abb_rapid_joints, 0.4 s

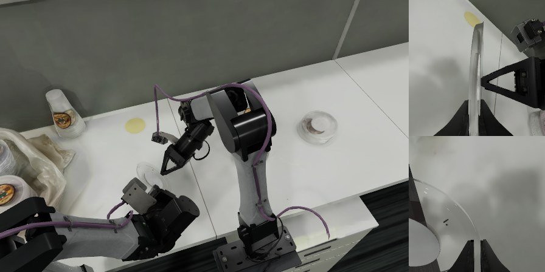R joints 8 112 65 -50 -48 -38, 286 -42 76, -18 73 -66, 62 -44 -65, 5. L joints -74 79 23 5 -59 -89, 208 -1 119, 91 -8 -40, 20 -76 62, 5. Camera -221 4 855, 60 -20 -78, -32 -95 0
T_ROB_R: MoveAbsJ [8.2,112.0,64.9,-49.8,-48.2,-38.5], vmax, fine, tool0;
T_ROB_R: g_MoveTo 5.0;
T_ROB_L: MoveAbsJ [-74.4,79.5,23.3,5.3,-59.5,-89.2], vmax, fine, tool0;
T_ROB_L: g_MoveTo 5.3;

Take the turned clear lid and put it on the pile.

T_ROB_R: MoveAbsJ [8.2,112.0,64.9,-49.8,-48.0,-39.2], vmax, fine, tool0;
T_ROB_R: g_MoveTo 0.0;
T_ROB_L: MoveAbsJ [-74.4,79.3,23.3,5.8,-59.4,-89.0], vmax, fine, tool0;
T_ROB_L: g_MoveTo 40.4;
